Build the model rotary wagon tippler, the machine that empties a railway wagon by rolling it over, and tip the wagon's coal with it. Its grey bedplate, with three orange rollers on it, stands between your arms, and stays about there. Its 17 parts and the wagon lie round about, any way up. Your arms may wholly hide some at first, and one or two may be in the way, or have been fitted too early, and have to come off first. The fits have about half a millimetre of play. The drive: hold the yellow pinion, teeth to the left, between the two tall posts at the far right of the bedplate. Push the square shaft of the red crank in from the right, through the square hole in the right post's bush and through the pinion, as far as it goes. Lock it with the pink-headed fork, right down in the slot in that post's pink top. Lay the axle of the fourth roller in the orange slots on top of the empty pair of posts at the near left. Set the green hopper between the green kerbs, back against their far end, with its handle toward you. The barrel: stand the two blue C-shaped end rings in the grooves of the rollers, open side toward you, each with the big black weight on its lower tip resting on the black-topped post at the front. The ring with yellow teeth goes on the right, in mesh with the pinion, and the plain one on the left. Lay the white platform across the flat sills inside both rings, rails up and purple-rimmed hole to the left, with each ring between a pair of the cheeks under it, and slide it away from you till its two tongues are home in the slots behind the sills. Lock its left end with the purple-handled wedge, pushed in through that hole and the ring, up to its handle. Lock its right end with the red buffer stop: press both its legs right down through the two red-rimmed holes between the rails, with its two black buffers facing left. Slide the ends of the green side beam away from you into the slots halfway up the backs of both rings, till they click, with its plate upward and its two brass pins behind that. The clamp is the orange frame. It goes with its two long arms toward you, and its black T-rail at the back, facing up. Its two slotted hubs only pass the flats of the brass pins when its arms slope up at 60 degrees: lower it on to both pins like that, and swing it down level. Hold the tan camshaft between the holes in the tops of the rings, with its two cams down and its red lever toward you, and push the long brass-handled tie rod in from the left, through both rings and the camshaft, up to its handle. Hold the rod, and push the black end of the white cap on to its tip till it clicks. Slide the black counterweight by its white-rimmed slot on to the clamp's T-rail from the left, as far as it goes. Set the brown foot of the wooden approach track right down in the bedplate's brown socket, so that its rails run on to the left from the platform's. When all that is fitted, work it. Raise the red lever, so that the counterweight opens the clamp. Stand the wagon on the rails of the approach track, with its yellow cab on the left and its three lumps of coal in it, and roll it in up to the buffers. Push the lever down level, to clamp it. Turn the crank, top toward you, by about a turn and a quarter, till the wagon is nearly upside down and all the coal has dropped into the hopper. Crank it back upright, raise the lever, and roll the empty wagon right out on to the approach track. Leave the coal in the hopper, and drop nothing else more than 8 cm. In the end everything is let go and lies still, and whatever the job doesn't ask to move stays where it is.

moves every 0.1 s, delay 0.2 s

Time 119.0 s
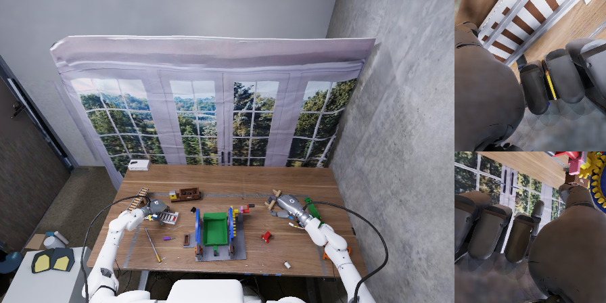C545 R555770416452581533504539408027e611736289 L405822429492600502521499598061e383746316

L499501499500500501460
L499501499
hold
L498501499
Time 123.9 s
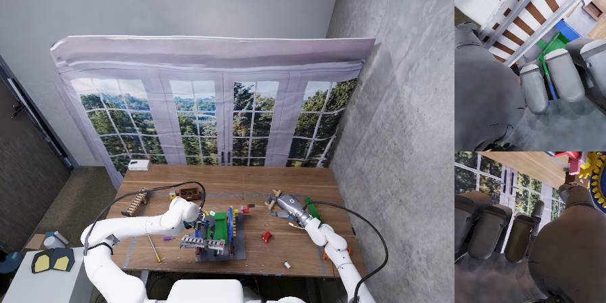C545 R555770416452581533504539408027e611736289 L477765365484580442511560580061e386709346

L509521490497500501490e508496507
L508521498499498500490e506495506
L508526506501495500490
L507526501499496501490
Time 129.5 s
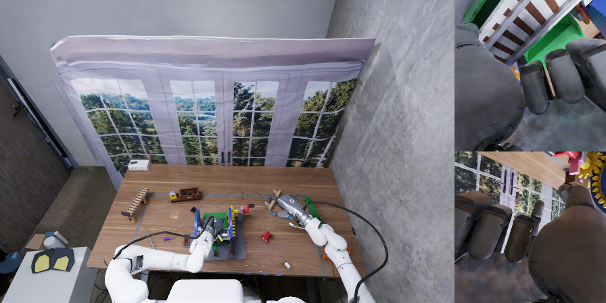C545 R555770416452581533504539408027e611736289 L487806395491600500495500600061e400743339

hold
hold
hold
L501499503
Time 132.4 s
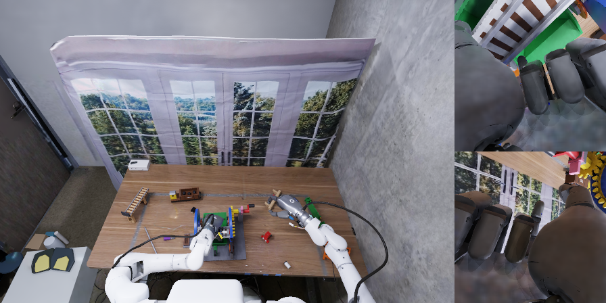C545 R555770416452581533504539408027e611736289 L488806399491600501495499600075e401749333

hold
hold
hold
R500508496500497494514 L501485500
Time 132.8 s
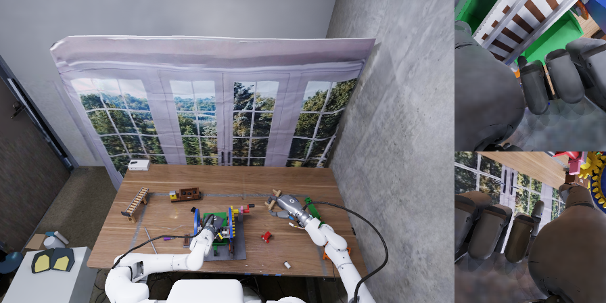C545 R555770416452581533504539408027e611736290 L488806398491600500495499600075e401749333

R499517492500494487514 L502470500
R499514493499495489507 L504471503
R498511494499496491500 L503472508e501498503
R497512493500495489500 L501470510e501497503
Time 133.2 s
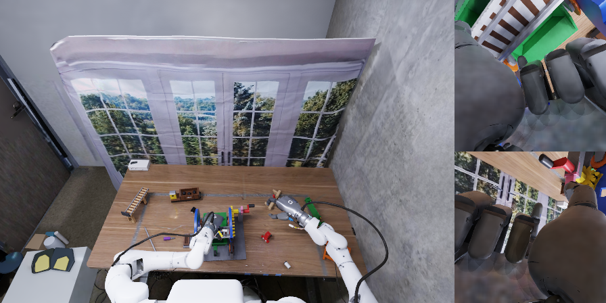C545 R555774414459586531512538408039e612734290 L488800398491600500494499600075e401747336

R497514493500495488500 L500462516
R498508496500497493500e498504500 L501475511
R498509495500497493500e498506500 L499476512501500499460
R498511494501496491500 L495473513500500499460
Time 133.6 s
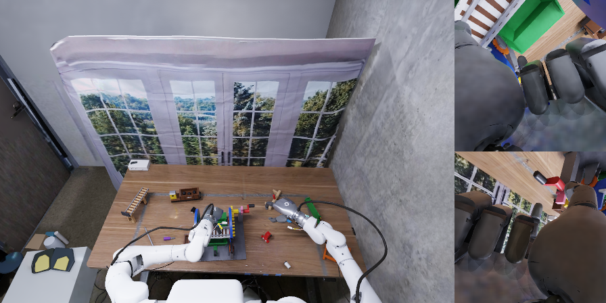C545 R554779412470591528522535409040e613732291 L487789402491600500494499600075e401744338

R498512493500495489500 L493462520502500498483
R498508496500497492500 L496474514
R498508496500497492500 L494476512
R498512494500495490500e498504502 L491473512500500498500
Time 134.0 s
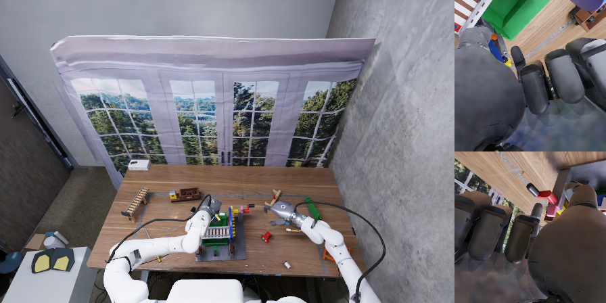C545 R554784410480594527531532411040e613733291 L486779407492600500494499600033e399739341

R498514492500494488500e498505502 L488464519501499497500
R497507496500497494500 L492475513
R497506496500497494500 L489476512502499498500
R498512494500496490500 L484475512501499497500
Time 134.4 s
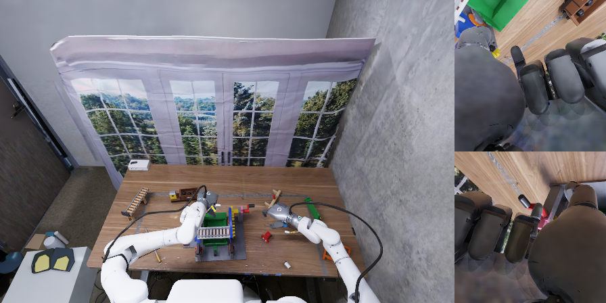C545 R554789407492596526540527412040e612733292 L482770412494600500494500600033e395734342

R497514492500495488500 L480468517502499496500e481478498
R497508495500496493500 L488477512502499497500e486480500
R498508495500496493500e497506502 L484479511502499498500
R499512494500496490500e497507502 L479481509501500496500
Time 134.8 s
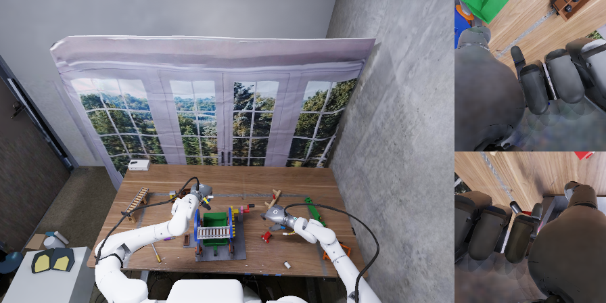C545 R553793405502597526547522415040e613732293 L476761416498600500492500600033e390729341

R496513493500495489500 L471476514502498495500
R496507496500497493500 L482483508501499497500
R497508496500497493500 L480488507502499496500
R499512495500496490500 L473491506501499495500
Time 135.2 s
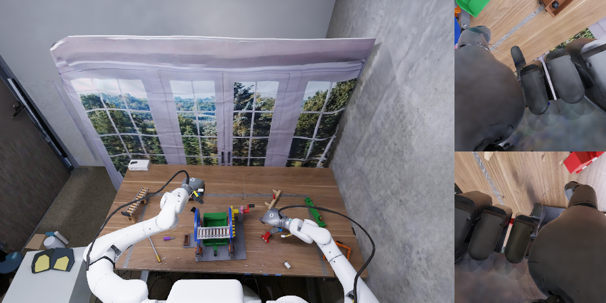C545 R553798403513596526554515417040e612734294 L467754420503600501491499600033e383725336

R497515492500494488500 L463489508501498494500
R497508495500496493500e497506502 L477490506501499496500
R497508495500497493500e497507502 L475496504501498496500
R499511495500496490500 L471501501501499495500
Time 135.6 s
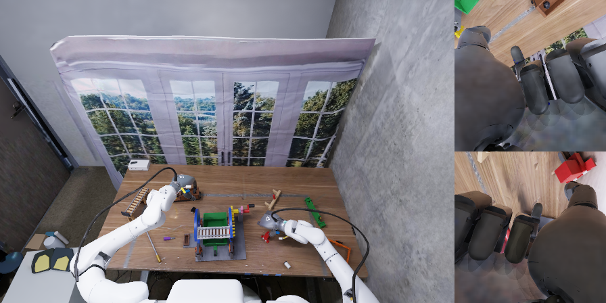C545 R553803401524593527560507420040e612734296 L457750422509600502491499600033e376723328

R496514493500495489500 L460503503501497494500
R496508495500496493500 L475500502501498496500
R496502497 L476506500501498497500
L474511497501499495500
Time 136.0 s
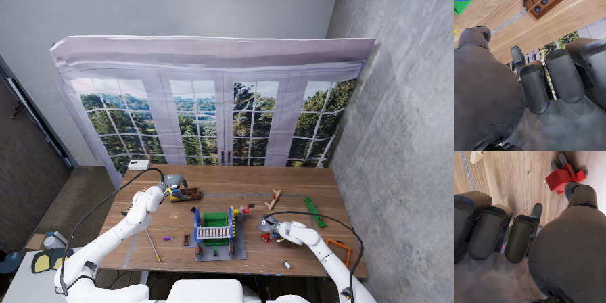C545 R553807399535589528564499423040e610736297 L446751423516599503489499599033e370720317

L464516496500497495500
L476509498500498497500e497508479
L480513496500499498500e500517480
L479519493501499495500
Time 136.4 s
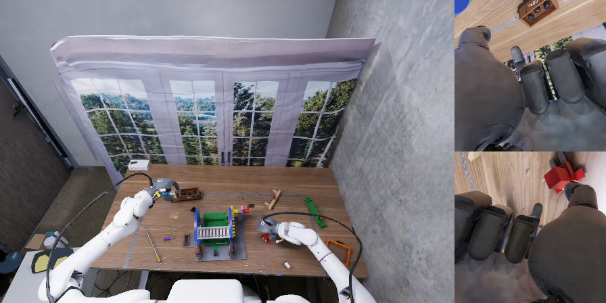C545 R552808399535589529565499424040e610736297 L435755421522598504487499599033e366717306

L470524493501498495500
L480516495500498497500e502517482
L483518494499498498500e505528484
L484522492500499496500
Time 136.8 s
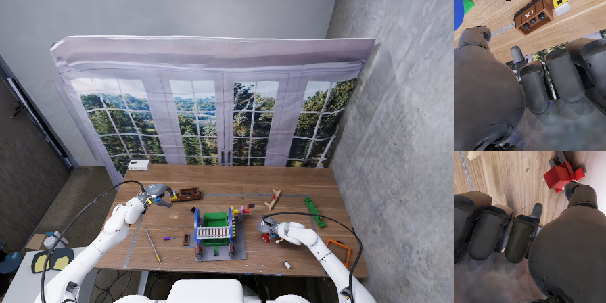C545 R552808399536589529565499424040e610736297 L427762419526596505486499599033e365721297

L478530489500498496500
L485519493
L488520493500499498500e506517486
L488524492e507519484
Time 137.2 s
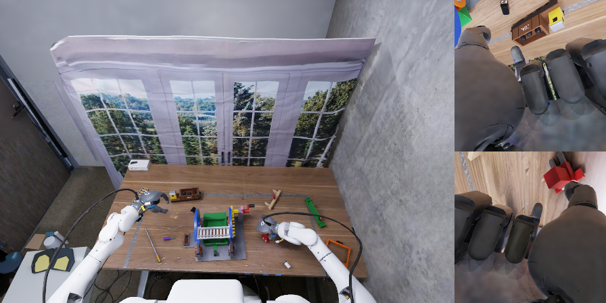C545 R552808399536589529565499424040e610736297 L421771415530595505485500599033e367729289

L485534487499499497500
L490520492
L491521492
L492526491501499499500
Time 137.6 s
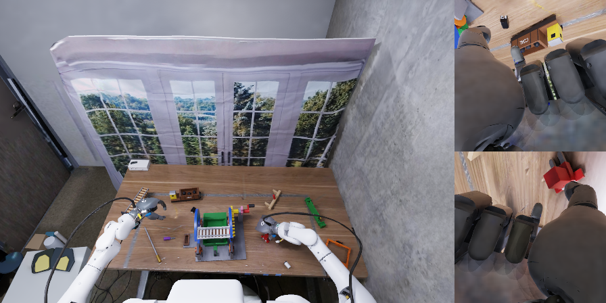C545 R552808399536589529565499424040e610736297 L416781412533594505484500599033e369735284

L491536486500499498500
L494524490
L496524491
L496528490500499499500
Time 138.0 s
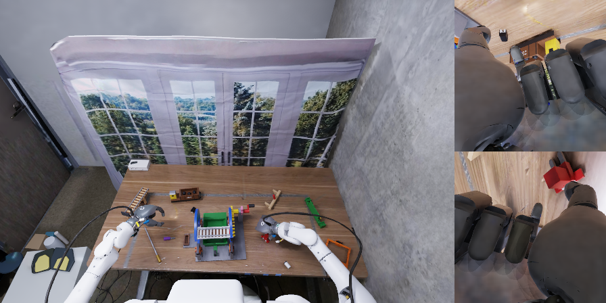C545 R552808399536589529565499424040e610736297 L413791408534594506484499599033e371738279

L496535486
L498525490
L499519492
L500517493
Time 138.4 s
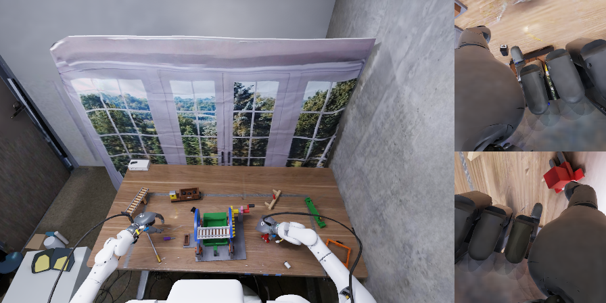C545 R552808399536589529565499424040e610736297 L411801404534594506483500599033e372740277

L500519492
L500515494500500499500
L500512495
L500510496
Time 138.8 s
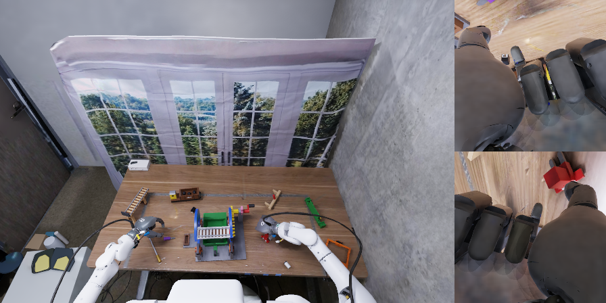C545 R552808399536589529565499424040e610736297 L411807401535594506483499599033e373741276

L501509497
L501508497
L501508497
L500507497
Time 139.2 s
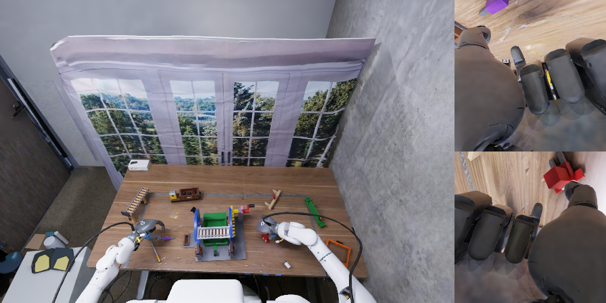C545 R552808399536589529565499424040e610736297 L411811400535593506483500599033e374742275

L500505498
L501502499
hold
hold
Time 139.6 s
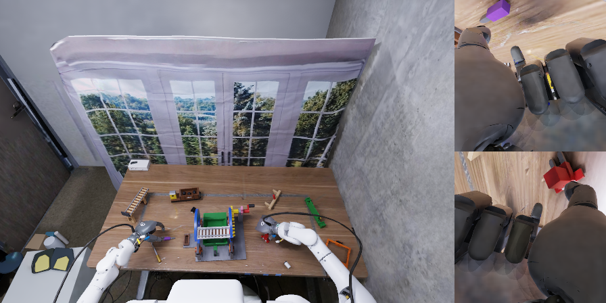C545 R552808399536589529565499424040e610736297 L411813399535593506483500599033e374743275

hold
R502511502 L503512501501501499500
R503520503500499501500 L504521501
R503522501 L503522500500501499500
R503517502 L504516501
R503513503 L503512502
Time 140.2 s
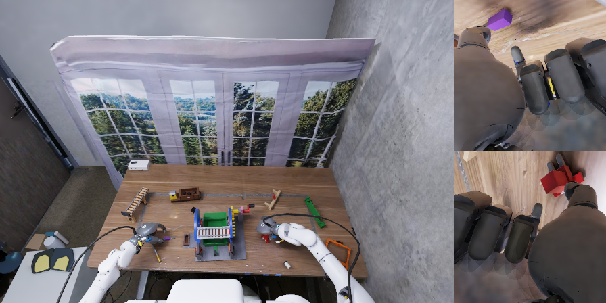C545 R553812399535589530566499425040e610738298 L412819399536593507484499599033e375745276

R502511502 L503510502500501499500
R502509502 L502508503
R501506501 L500504503
R501505502 L502504502
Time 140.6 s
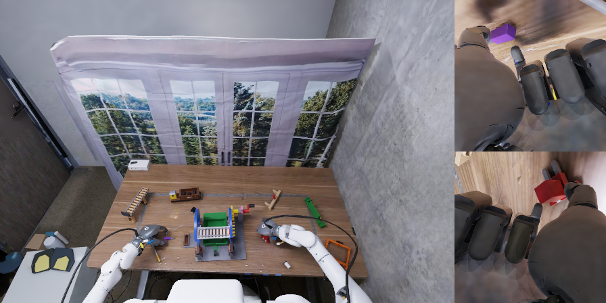C545 R554817400535589530566499425040e608739298 L413824399537593506485499599033e377747278

R502506502 L503504502
R502507502 L503506502
R502508502 L503506502
R501505502 L502503502
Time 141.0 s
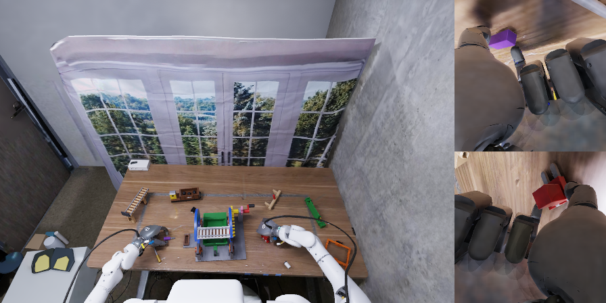C545 R555819401535589530566499425040e608740299 L414826399537593506486499599033e378748279

R501502501500500501460 L501501501500500500467
R500500501501500501460 L500501500500500500467
R500501500500500500484 L499501501500500500492
R501501500500500500484 L499501501500500500492
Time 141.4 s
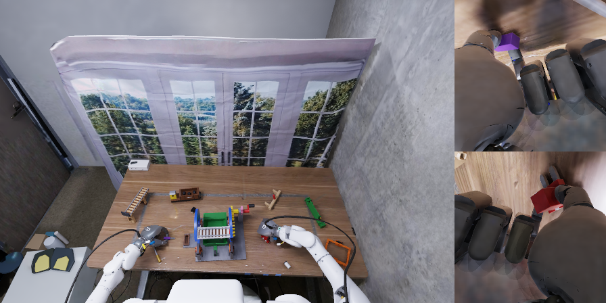C545 R555821401534589530566500425019e608741299 L415827399537593506486499599011e378749279

R500500500500500500484 L499501501500500500492
L500501500
hold
hold
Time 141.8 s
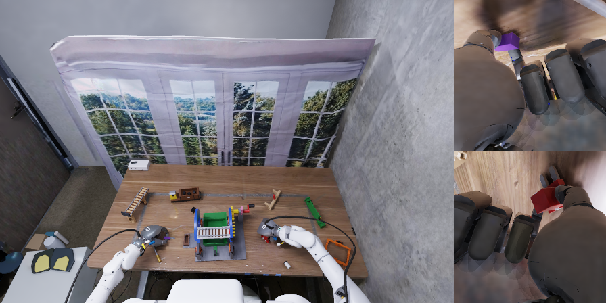C545 R555821401534589530566500425019e608740299 L414827400537593507486499599011e378749279

hold
R500483500 L500483499
R500467500 L500465499
R496470503500502504490 L515465498501502497492
R492484502498504508490 L529478495502504495492
R491493499496505509490 L536489489500505494492
R495496501497503506490 L525492493500503496492
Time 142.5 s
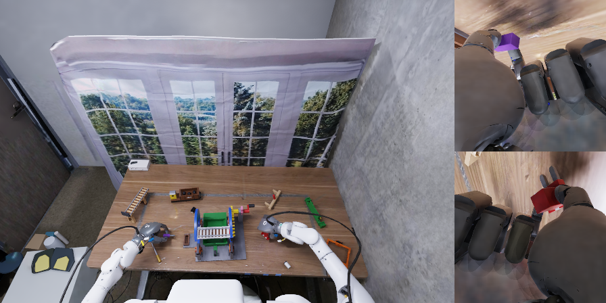C545 R554811401531591528565501424019e609738299 L417818399539592506487499599011e376746277

R495496502498503506490 L526491494501503496492
R492494502497504509490 L531490492500504494492
R491493501496505510490 L538488489500505493492
R495496501498504506490 L525491493500503496492
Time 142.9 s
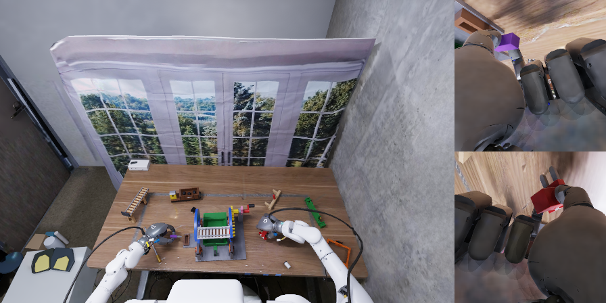C545 R551810401522595522560504420019e609739299 L428815396545589504491499600011e377747275

R493495501497505508490 L526493497501502497492
R488493500495506512490 L532496498
R491494501496505510490 L530495498
R491494502496506510490 L515494500
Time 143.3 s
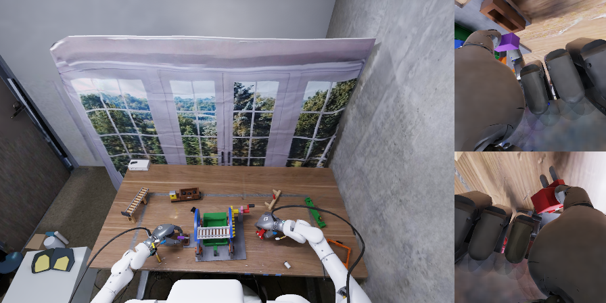C545 R547807401511598515554507416019e608740298 L439813394549587503494500600011e379749275

R487492501495507514490 L503496502
R485491500494508516490 L501497502
R486492501494508515490 L501497501
R486492500494508515490 L501497501
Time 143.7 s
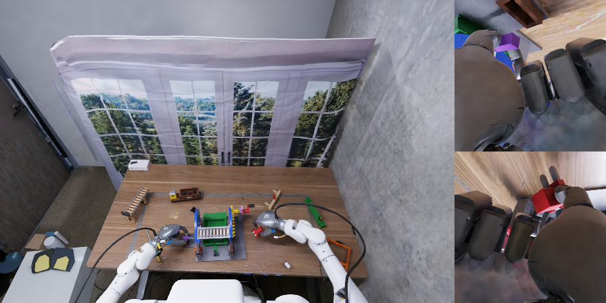C545 R541804401494599508545510411019e607743297 L445812393550587503495500600011e380751275

R486491500493508516490 L501497501
R486492500493508516490 L500498501
R485492500494508515490 L500498501
R485492499494508515490
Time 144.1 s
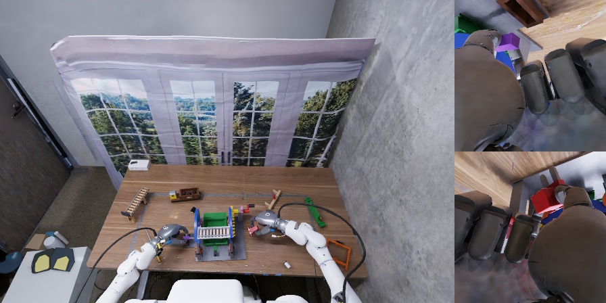C545 R535800401472596501532510406019e604747295 L445812393550587503495500600011e380751275

R484491499494508516490
R483490500494508516490
R483490499494508516490
R483490499494507516490
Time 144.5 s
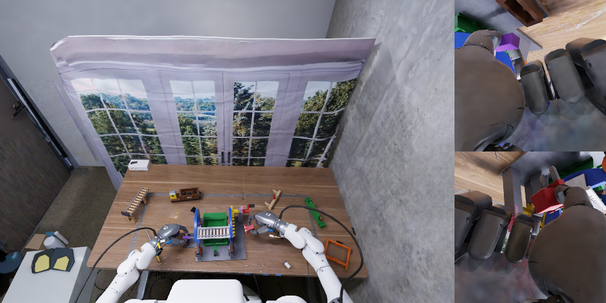C545 R529797401451587497519507402019e601751291 L445812394550587503495499600011e380751275

R483490499494507516490
R478493499496505511490
R476497498498503506490
R477497498499501504490
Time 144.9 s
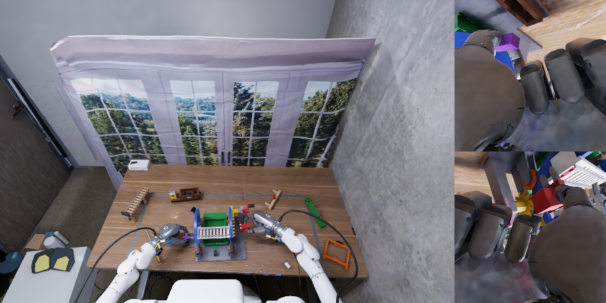C545 R523793401433575496507501400019e597756288 L445812394550587503495499600011e380751275

R484499498e498502500
R487499499
R488499500
R488498500
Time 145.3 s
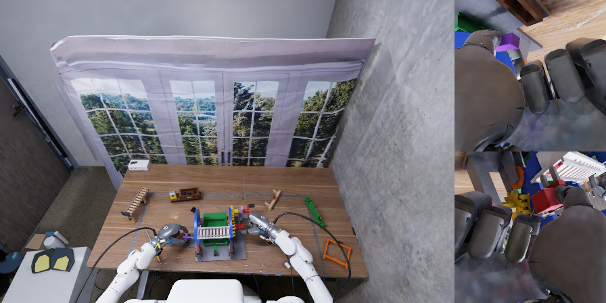C545 R516793400430571496505499400019e594759286 L445812394550587503495499600011e380751275

R489498500
R490498500
R490498500
R490498500
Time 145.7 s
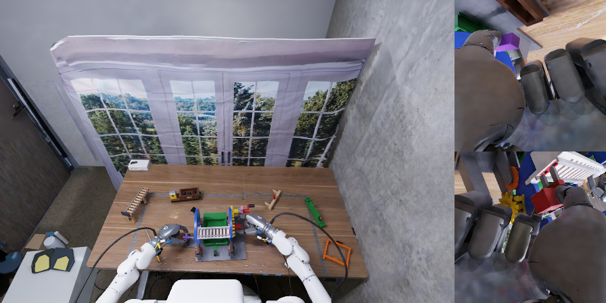C545 R512794400430571496505499400019e594759287 L445812394550587503495499600011e380751275

R492497500
R496497501
R498497501
R498498501
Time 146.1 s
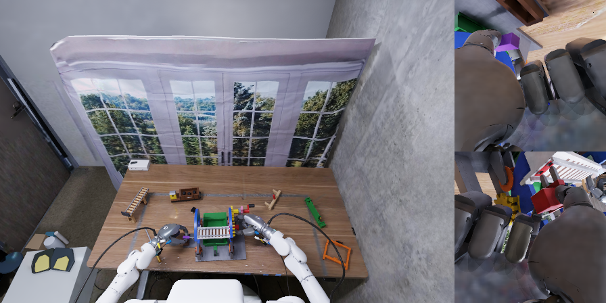C545 R509794400430571495505499400019e593760287 L445812394550587503495499600011e380751275

R498498501
R498498501
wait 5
R501502500 L501500499499498500492
R501504500499501500490 L502500499499496500492
R501506500 L503502497498494500492
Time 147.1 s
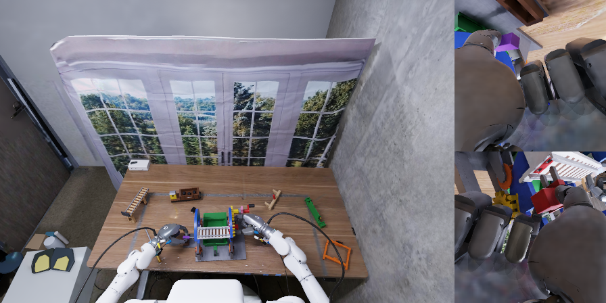C545 R509793400430571496505499400019e593760287 L445811394550587503495499600011e380751274

R501507500 L504502496498494500492
R501507499 L506501497499497500492
R501507500 L506501498
R501506500 L506502499
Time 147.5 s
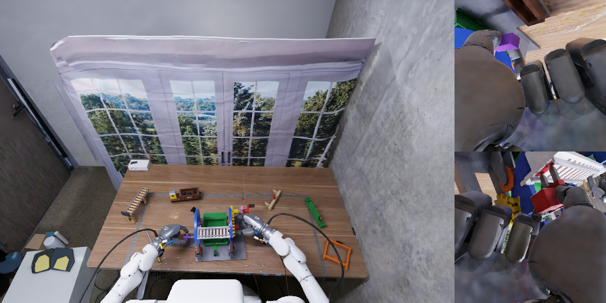C545 R509795400430571496504499400019e592761287 L446811393550586505488501599011e381752272

R501506500 L506502500
R501506500 L506501500
R501507500 L507501500
R501505500 L505501500
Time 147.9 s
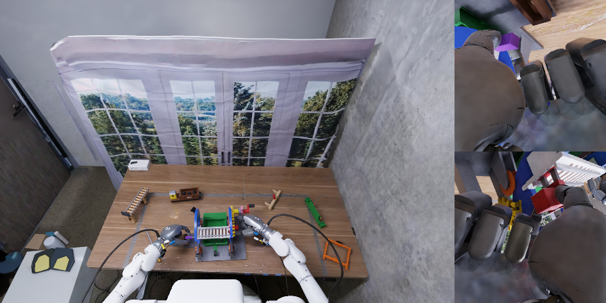C545 R509797400430571496505499400019e592761287 L448811393550586505488501599011e382753272

R501503500 L502501500
hold
hold
hold
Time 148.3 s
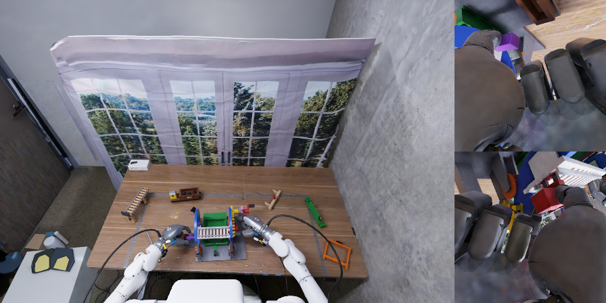C545 R509798400430571496505499400019e591761287 L450811393550587505488501599011e383753272

R501503500 L503501500
R501504500 L506500500
R501505500 L508500500
R501506500 L508500500
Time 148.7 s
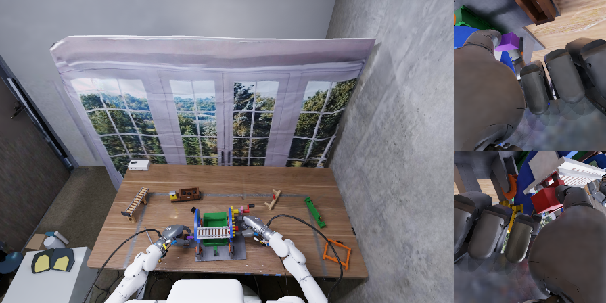C545 R509798400430571496505499400019e591761287 L450812393550587505488501599011e383754272

R501507500 L508500500
R501506500 L508499500
R501506500 L508499500
R501506500 L508500500
